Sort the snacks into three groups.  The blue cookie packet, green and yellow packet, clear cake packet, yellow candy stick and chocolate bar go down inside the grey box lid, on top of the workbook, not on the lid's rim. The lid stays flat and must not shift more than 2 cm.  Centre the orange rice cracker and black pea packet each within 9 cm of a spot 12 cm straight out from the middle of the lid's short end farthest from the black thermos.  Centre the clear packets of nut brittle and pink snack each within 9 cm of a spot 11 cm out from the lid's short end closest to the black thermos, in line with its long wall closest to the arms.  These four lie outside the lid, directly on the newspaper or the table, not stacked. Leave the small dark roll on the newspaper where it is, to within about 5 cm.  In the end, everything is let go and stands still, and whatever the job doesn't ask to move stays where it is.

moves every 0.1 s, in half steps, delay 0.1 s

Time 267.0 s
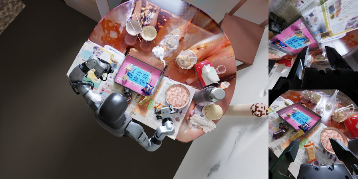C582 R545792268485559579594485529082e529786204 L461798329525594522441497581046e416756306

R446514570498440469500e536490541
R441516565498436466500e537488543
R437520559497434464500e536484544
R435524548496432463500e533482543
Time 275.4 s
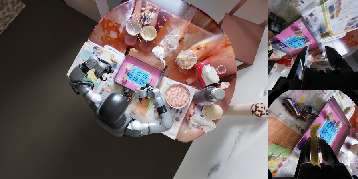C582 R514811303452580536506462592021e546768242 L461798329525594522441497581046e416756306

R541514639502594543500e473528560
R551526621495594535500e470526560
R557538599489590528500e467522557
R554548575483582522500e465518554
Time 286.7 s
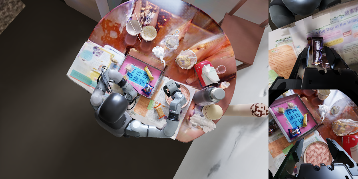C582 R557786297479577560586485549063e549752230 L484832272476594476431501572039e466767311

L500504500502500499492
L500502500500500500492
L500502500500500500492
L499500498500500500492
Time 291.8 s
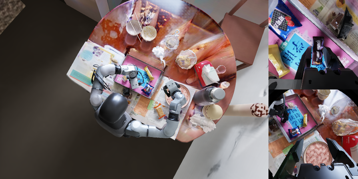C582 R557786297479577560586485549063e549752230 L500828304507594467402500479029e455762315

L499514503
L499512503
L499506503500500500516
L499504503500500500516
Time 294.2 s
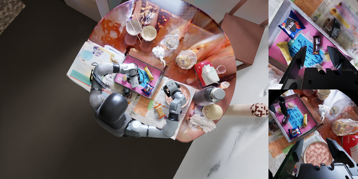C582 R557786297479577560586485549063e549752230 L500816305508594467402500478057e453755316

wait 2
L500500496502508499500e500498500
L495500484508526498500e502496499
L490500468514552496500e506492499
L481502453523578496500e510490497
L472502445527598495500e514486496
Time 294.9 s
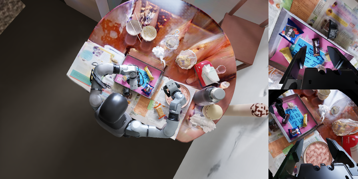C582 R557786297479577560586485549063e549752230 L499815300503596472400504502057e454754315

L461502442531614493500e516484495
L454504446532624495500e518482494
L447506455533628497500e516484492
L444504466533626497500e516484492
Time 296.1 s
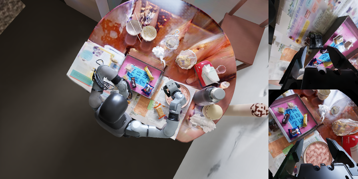C582 R557786297479577560586485549063e549752230 L483814289500599515490485598057e459747313

L495506499
L496506500
L496504500
L497504499
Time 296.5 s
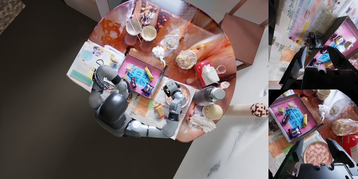C582 R557786297479577560586485549063e549752230 L482814290499599516490484598057e460747313

hold
hold
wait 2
L498510501
L497522502
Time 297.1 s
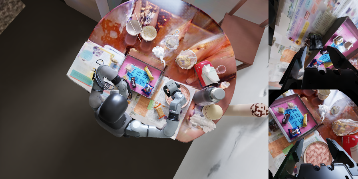C582 R557786297479577560586485549063e549752230 L482815290498599516491484598057e460748313

L498528504
L499528505
L500528507
L498528508
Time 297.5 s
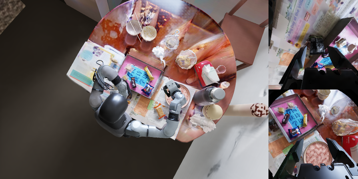C582 R557786297479577560586485549063e549752230 L481820289498599515492485599057e460752314

L501530509
L502532508
L504522507
L502522508
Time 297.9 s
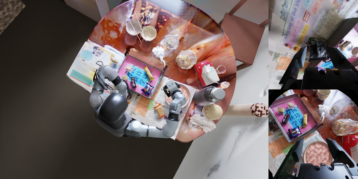C582 R557786297479577560586485549063e549752230 L480826290498599515492485598057e460756314

L502526508
L501520506
L504516507
L501516506
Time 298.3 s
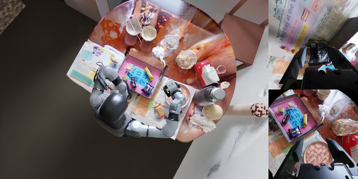C582 R557786297479577560586485549063e549752230 L480829291498599515492485598057e460759314

L501516506
L501510506
L502506503500500500495
L501502502500500500495
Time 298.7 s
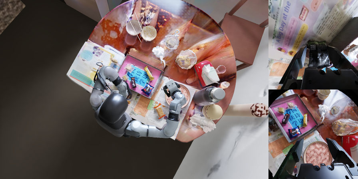C582 R557786297479577560586485549063e549752230 L480831291498599515492485598055e461760314

L501500502500500500492
L501500502500500500492
L501500502500500500492
L501500502500500500495
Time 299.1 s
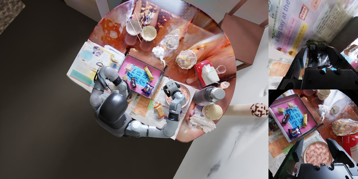C582 R557786297479577560586485549063e549752230 L481831291498599515491485598051e461760314

L500500500500500500495
L500490500500500500506
L500482500
L501456502
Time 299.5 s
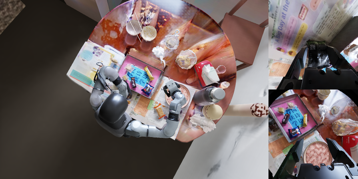C582 R557786297479577560586485549063e549752230 L481830292499599516492484598051e460758314

L498434497
L497420495
L495420491
L482424513492486502500
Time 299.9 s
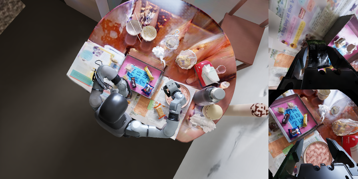C582 R557786297479577560586485549063e549752230 L482818293500599517491483598051e456750314

L468430536488474503500
L473456525488480503500
L490482506492494502500
L499496494
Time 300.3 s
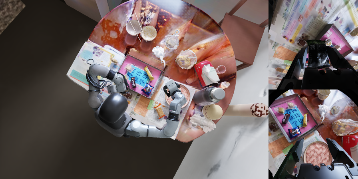C582 R557786297479577560586485549063e549752230 L477809297497599512481487597051e449743314

L502498496
L503498498
L503498498
hold
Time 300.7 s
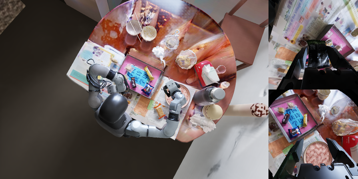C582 R557786297479577560586485549063e549752230 L477809297497599512481488598051e449743314

hold
hold
hold
L502500499497494499500e497502499
L506500499492482498500e492504502
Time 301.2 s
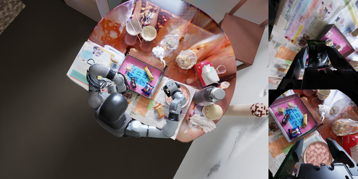C582 R557786297479577560586485549063e549752230 L478809297497599511481488597051e448743314

L512502497484464496500e487510505
L521504499474444495500e481518507
L528504504465424493500e475522508
L537502515460406491500e469526507
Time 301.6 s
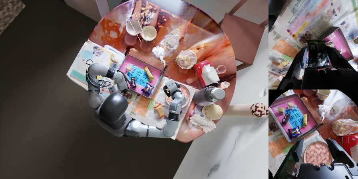C582 R557786297479577560586485549063e549752230 L480810296498600497453502588051e446746315

L542498531457392491500e464528505
L545498552454380490500e463530504
L539498577454370490500e459528501
L527500603455362492500e457528498
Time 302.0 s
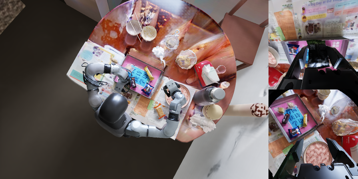C582 R557786297479577560586485549063e549752230 L488810302514595473408522533051e439751315

L508504626457358491500e455526494
L484508645460356491500e455524492
L453510656464356494500e456522489
L423512656466358494500e457518486
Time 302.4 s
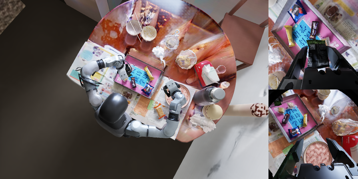C582 R557786297479577560586485549063e549752230 L486813325541588475419522445052e431756314

L395512649471364494500e457512483
L377510634476372495500e459510482
L366506615481382495500e464506482
L365502594485394495500e466502483
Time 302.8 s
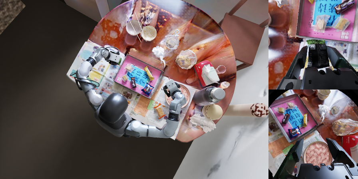C582 R557786297479577560586485549063e549752230 L467816350553585499484509402052e424758312

L374496573490410494500e472500484
L387494553493426497500e477500486
L410492537496444498500e482498490
L440494524497464499500e489498493
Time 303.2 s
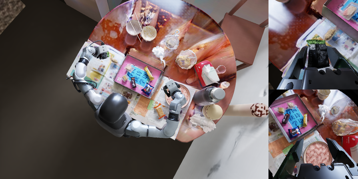C582 R557786297479577560586485549063e549752230 L449815361550584519530504405051e420758309

L465496512500482500500e495500496
L480498505500492500500
L490500499
L490500499
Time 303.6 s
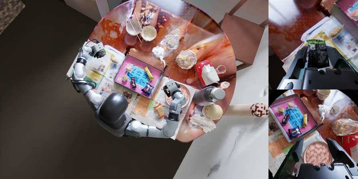C582 R557786297479577560586485549063e549752230 L445815363549584523537503407051e419758309

L491500501
L491500501
L491500501
L496500500
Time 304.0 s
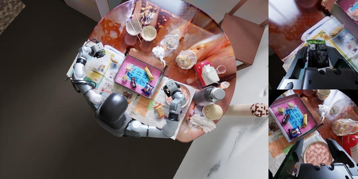C582 R557786297479577560586485549063e549752230 L445815363549584523538504407051e419759309

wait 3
L497512499499500503490
L497524499
L501524502
L504526502
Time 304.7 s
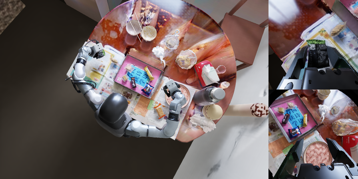C582 R557786297479577560586485549063e549752230 L444818362548585522538503407051e419760309

L501528502
L503526501
L501524502
L501528502
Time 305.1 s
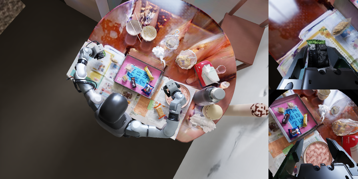C582 R557786297479577560586485549063e549752230 L444822362548585522538503407051e421763310

L501526502
L502524503
L501528502
L501524502
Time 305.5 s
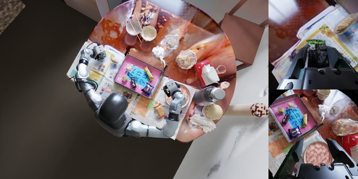C582 R557786297479577560586485549063e549752230 L444828362548585522537503407051e422766310

L500516504
L500514504
L500514500
L501510502
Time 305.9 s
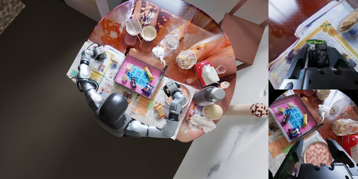C582 R557786297479577560586485549063e549752230 L444831363548585523538504408051e424769311

L502506499500500500516
L502504499500500500516
L501504497499500498511
hold
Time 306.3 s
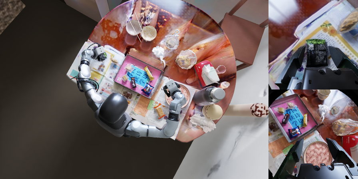C582 R557786297479577560586485549063e549752230 L444831362549584523538503407066e424770311

hold
hold
L503502498
L502492499
L501482497
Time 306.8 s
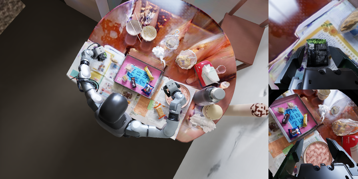C582 R557786297479577560586485549063e549752230 L444831363549584523538504408066e424769310

L499460498
L496446498
L499442494498502504506
L498444492496502505506
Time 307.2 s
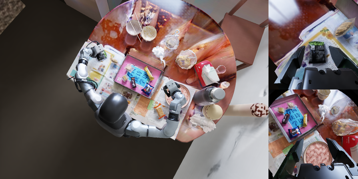C582 R557786297479577560586485549063e549752230 L445821364550583525539504408069e420763309

L487444478
L477442465
L468442450
L470442441
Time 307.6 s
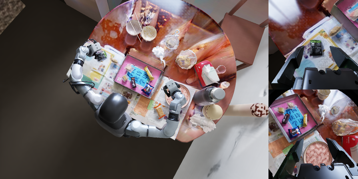C582 R557786297479577560586485549063e549752230 L439807358549584525540504408072e414754304

L483462459
L501486478
L509502495
L504500500
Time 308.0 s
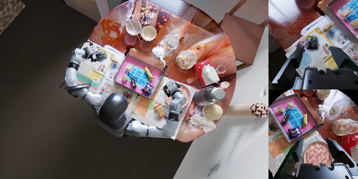C582 R557786297479577560586485549063e549752230 L438804354549584523539503408072e410751299

hold
hold
hold
hold
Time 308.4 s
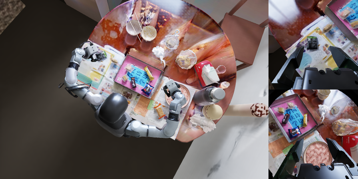C582 R557786297479577560586485549063e549752230 L438804355549584523538503408072e410751300

hold
hold
R499508491
R499514479499500503500
R496518474
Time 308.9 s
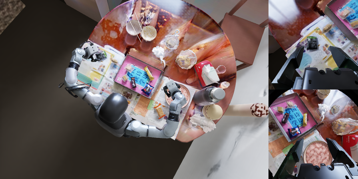C582 R557788295479578559586486548063e549752228 L438804354549584523538503408072e410751300

R493514476503498505500
R494508485
R494508485
R494510482504498502500
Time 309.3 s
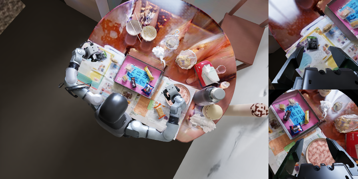C582 R557791292478577560586487549063e548752224 L438804354549584523538503408072e410751300

R495514475
R493514476503500505500
R493514476
R493514476
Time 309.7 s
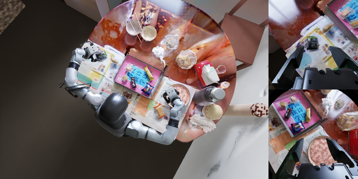C582 R556794286476577560587489548063e547751220 L438804354549584523538503408072e410751300

R494514478504498502500
R495510484
R495510484
R497514479502500503500
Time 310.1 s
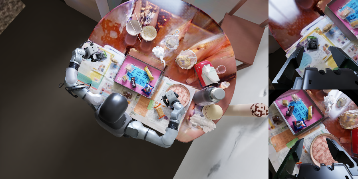C582 R556796283476575561587489549063e546750216 L438804354549584523538503408072e410751300

R495518473
R495518473500500504500
R495518473
R495518473501500506500
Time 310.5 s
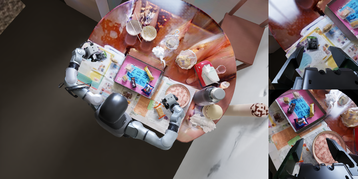C582 R555800278474575561587490549063e545748214 L438804354549584523538503408072e410751300

R495518473
R498514480
R499514479
R499518475500502504500
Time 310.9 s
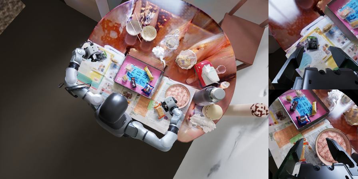C582 R554802275472574561586491550063e544747212 L438804354549584523538503408072e410751300

R499520468
R499520470
R502520468
R500520469500504504500
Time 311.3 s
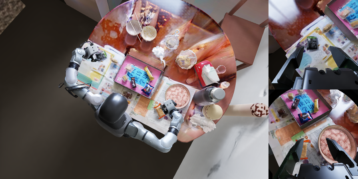C582 R553805270471573561586493550063e543746211 L438804354549584523538503408072e410751300

R501520467
R503516475
R503516475
R503520470499502503500
